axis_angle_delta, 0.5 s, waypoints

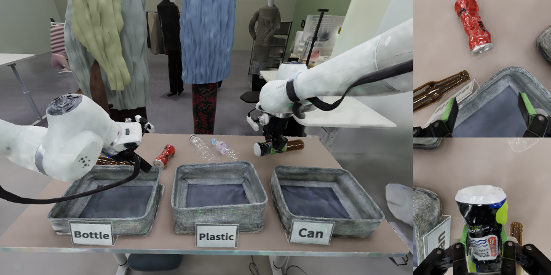R 584 -277 93, 0 1 -100, 97 23 1, 43. L 464 228 103, 44 -17 -88, -54 -83 -11, 87. Camera -51 8 572, 83 -2 -56, -1 -100 3

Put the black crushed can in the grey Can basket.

right position: -0.1 0.0 4.4; rotation: -0.73 0.66 -0.18 0.4; gripper: 4.3
